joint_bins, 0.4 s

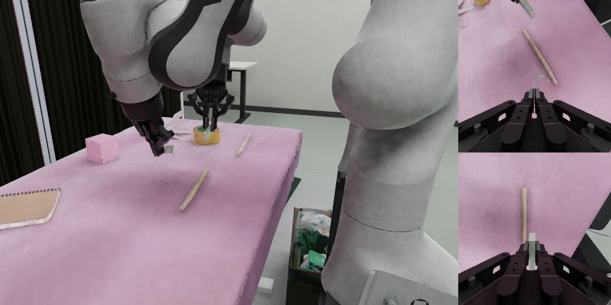R joints 18 -4 2 -147 32 141 26, 404 -55 165, -7 33 -94, -97 -23 0, 9. L joints -24 -6 20 -151 -45 144 101, 436 155 165, 10 -46 -88, -91 32 -27, 2. Camera 65 721 399, 32 -88 -35, -94 -35 1

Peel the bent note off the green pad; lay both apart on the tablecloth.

116 131 115 123 126 127 103 0 143 126 143 120 135 122 152 1
